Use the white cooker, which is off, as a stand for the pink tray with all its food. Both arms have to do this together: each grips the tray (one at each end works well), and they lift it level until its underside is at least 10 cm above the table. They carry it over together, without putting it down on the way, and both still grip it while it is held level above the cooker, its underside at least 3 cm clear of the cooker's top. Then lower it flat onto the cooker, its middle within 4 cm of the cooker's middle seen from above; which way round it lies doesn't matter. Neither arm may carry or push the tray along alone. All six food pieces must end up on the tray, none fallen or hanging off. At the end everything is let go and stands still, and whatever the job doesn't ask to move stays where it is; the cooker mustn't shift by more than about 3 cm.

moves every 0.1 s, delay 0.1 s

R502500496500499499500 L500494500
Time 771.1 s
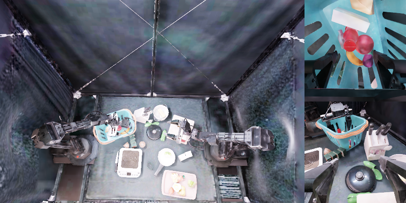C564 R530764334407518533534506594068 L451796339521598500500500600069

R504500491500497498500 L501487500
R510499479501493496500 L502468501
R515498467501490495500 L504452503
R520498457502486494471 L509436500502504497500
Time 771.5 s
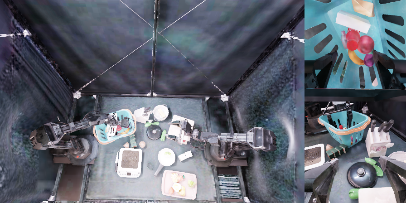C564 R533764329407522528530505595068 L450789338519598498501502600069

R523499451503484493471 L511429497504509497500
R525500450504483492482 L524439481505517497471
R525500448505481492500 L537452466506523497471
R525500449506480492500 L547473453507527497482
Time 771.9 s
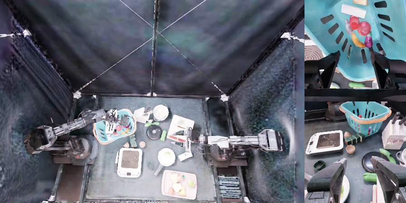C564 R542764312405529510510500599040 L456770333520598499518497598044

R525502450506480492500 L550488449507527497500
R526505450507479490500 L552496448506526497500
R526506449507478490500 L553498448506526497500
R526509450509477488500 L553499448506526496500
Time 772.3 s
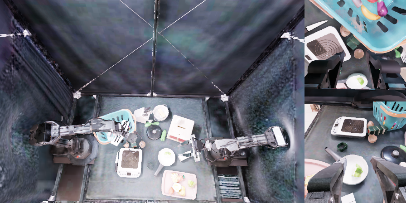C564 R551766294409540489485493599040 L472769315519598500549490586041

R525509451510476487500 L553499447506526496500
R523507451511476486500 L553500446506526496500
R523508451512476486500 L553501446506526496500
R523512452516475484500 L553504445505526496500
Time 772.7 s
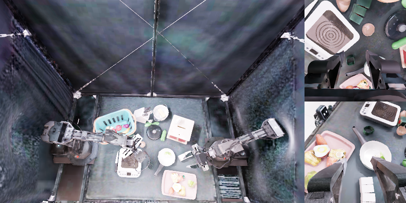C564 R561771277424558471455485588040 L489772297520598501574484565041

R522513452518475483500 L553505446505526496500
R521516454522476483500 L553506446505526496500
R522518455524476483500 L552507446505526496500
R522520455526477484500 L551508445505526496500
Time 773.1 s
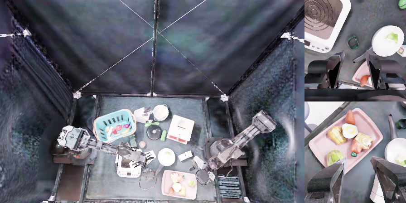C564 R570779261448580469428479566040 L506778279521598501591481536041

R520521456528478485500 L550509445504525495500
R519521460528480488500 L547509449504524496500
R517519463527482491500 L544508452503522496500
R513515469522485494500 L537504461502518496500
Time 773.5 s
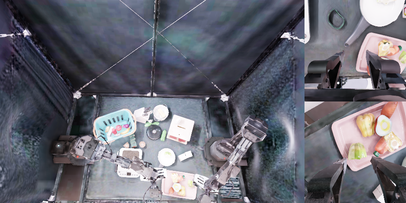C564 R577787249468594487412476542040 L520785264521598500597479508041

R511512473518488496500 L531501467501515496500
R506506481512492499500 L523494477501510496500
R503502485507494500500 L518490483500506496500
R500498490503497501500 L511486489499503496500
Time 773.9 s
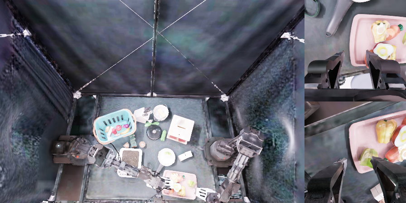C564 R582793242474596504406474524040 L529791255521598500597479490041

R498495493 L507484493498501496500
R498494495 L506482495498500496500
R498494495 L505483495498501496500
R499494495 L505482496498500496500
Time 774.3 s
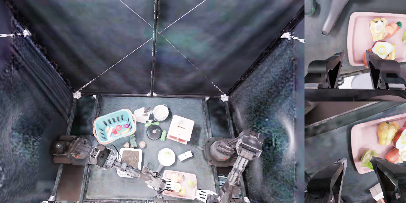C564 R582794241474596506406473523040 L530792254521598500597479489041

R499494495 L505483495498500496500
R499495496 L504484495498500496500
R499496498 L503487498498500497500
R499497499 L502489498
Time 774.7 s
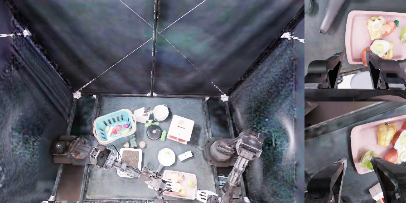C564 R582793240473596505406473522040 L531790253523597499597477489041

R500498499 L501491500
R500498499 L500496500
R499498499 L500498500
hold
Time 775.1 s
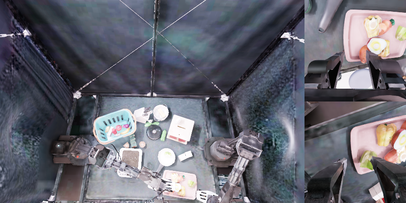C564 R582792240473596505407472523040 L531787253525597498596475489041

hold
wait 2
R499504502 L498508501
R498509504500499500500 L499512502
R498518506 L496526502
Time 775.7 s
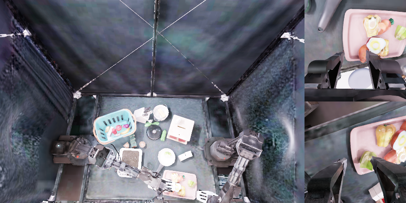C564 R581792239472596503407472522040 L531788253525597498596475489041

R497527510501498499500 L496535504501499501500
R497531510 L496538503
R498531509 L496539502
R500527509503500499500 L496537502
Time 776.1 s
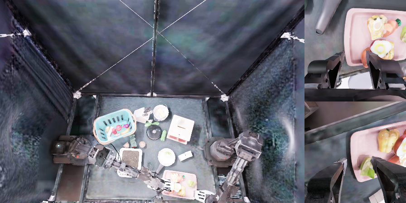C564 R580799240472596501406472520040 L531796253527596497596473490041

R501524509503501499500 L496537503502499503500
R502519508 L495532503502499504500
R502515508 L495526503502500503500
R502511508 L495521503502500503500
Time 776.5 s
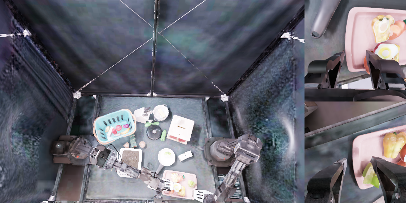C564 R580804240472596502406472520040 L531801253527596497596473490041

R502508508 L495519503502500503500
R502507507 L495517502502500503500
R502507508 L495517502502500503500
R501506506 L495517502502500503500
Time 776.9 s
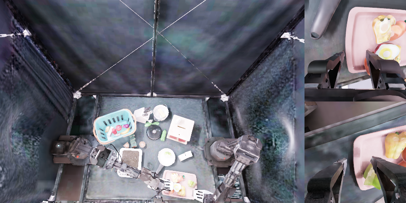C564 R580805241472596503406472520040 L531802253528596497596472490041

R500503504 L495517503501500504500
R501502502 L496513502501499503500
L497508501
L498503501
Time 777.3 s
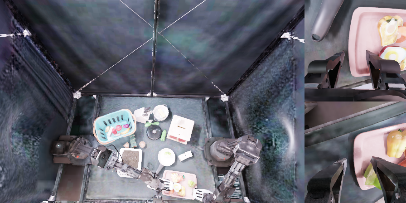C564 R580806242473596504406472521040 L530806253525597499596475490041

L499502501
hold
hold
L501498499
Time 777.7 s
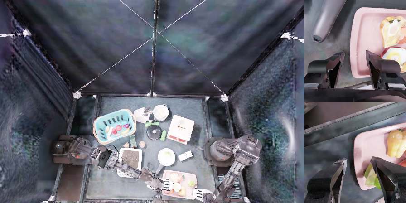C564 R580806242473596504406472521040 L530807254524597499597476490041

hold
hold
R499501500 L501500501
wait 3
R500507501 L501506499
R500508500 L500508499
R500508501 L499508500
R500506500 L498507501
R500504500 L498507501
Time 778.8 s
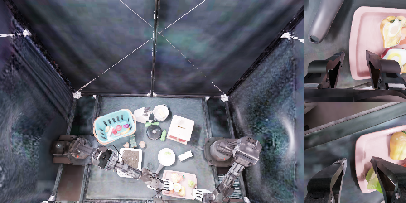C564 R580808242473596504406472521040 L531808253526597499596474490041

R500502500 L497506502
R501500501 L497506501
R500499500 L497506501
L497506501
L497506501
R500499500500500500460 L497505501500500501460
R501500500500500499460 L497506502501500502460
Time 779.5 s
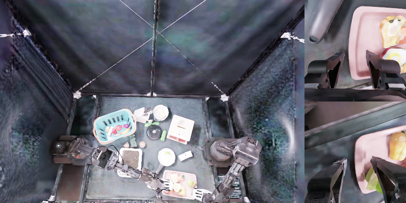C564 R580808242473596504406472521026 L531808253526597499596474490028

R500500500500500499474 L498504501500500501473
R500500500500500500487 L499502501500500501488
R500500500500499500487 L499502501500500501488
R499500500500500500487 L499502501500500500488
R500503500 L499502501
R500503500
R499503500
R500503500 L499502501
R499502500 L499501500
hold
R500500500 L500500500
L500500500
L500498500
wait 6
L500498501
hold
R500497501 L499496500
R499493500 L500491500
R496484501 L497483501
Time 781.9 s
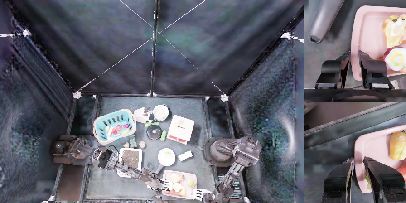C564 R580808242473596505406473520014 L530809253525597499596475490013

R495475500 L496474502
R493462498 L495458502
R492453497 L494448501
R486446498497500502490 L488442503
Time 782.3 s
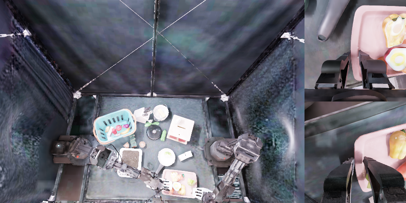C564 R579799244474596507406473520014 L528801254524597500597476490013

R482443500497500501490 L483439506
R471449506497501501490 L473444511
R462456511 L464452516
R454470515 L456466520
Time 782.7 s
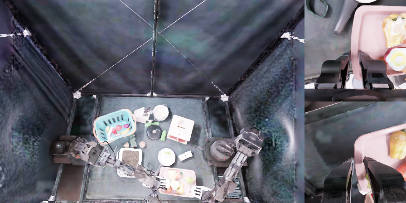C564 R570784247474596506406474520013 L520785257523597499597477490013

R450479516 L452477522
R448488518 L450485522
R447492517 L449490522
R447496518 L450492522
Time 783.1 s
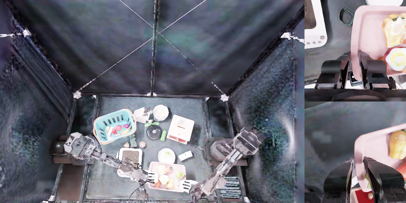C564 R553779255474596506406473520013 L502780265523597499597477490013

R447496517 L449494522
R446495517 L449495522
R446495517 L450495522
R446495517 L450495522
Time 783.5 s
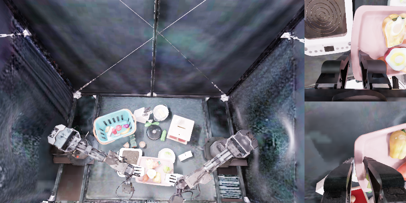C564 R534779262473596506406473520013 L484780272523597499597477490013

R447495517 L450496522
R447496518 L450497522
R447496518 L450498522
R449497518 L453500521
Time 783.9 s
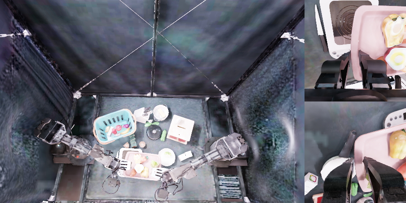C564 R516779270473596505406472520013 L466779280524597498597476490013

R451498517 L455501520
R461505513 L464509516
R469512510 L472516512
R480515504 L483521508
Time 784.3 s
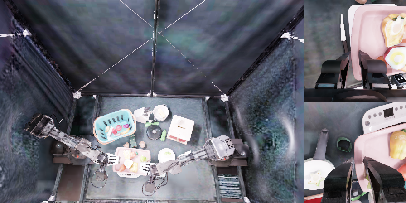C564 R502782276473596506406472520013 L451782286525597498596475490013

R488516500 L492521504
R494510498 L498516502
R496506498 L500512501
R498501498 L502507501
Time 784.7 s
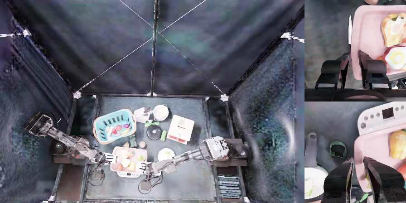C564 R499788276473596505406473521013 L449787286525597498596475490013

R499499498 L502504501
R499497498 L503502501
R499496498 L502502501
R499496498 L502502501
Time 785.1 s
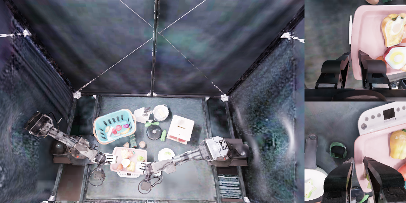C564 R499788276473596505406473521014 L449788286525597498596475490013

R499496498 L503501500
R498495498 L502501501
R498496498
R498495498
R498496498
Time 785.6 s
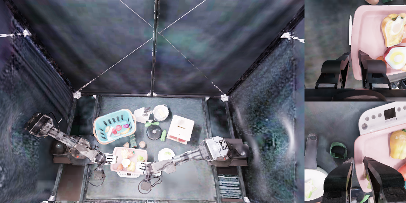C564 R499789276474596505406473521014 L449788287525597498596475490013

R498495498
R498495499
R498500500 L501504500
R498506499 L501508500
R499512499 L500515500
R498517500 L500519501
R497520501 L500521501
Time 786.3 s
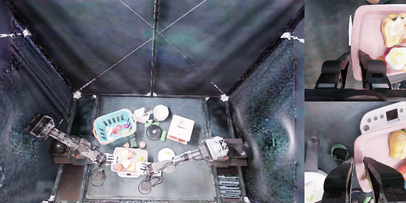C564 R500791276473596504406473522014 L449792286525597498596475490013

R496520501 L499521501
R497517500 L499518501
R497515502 L499515501
R497510502 L500511501
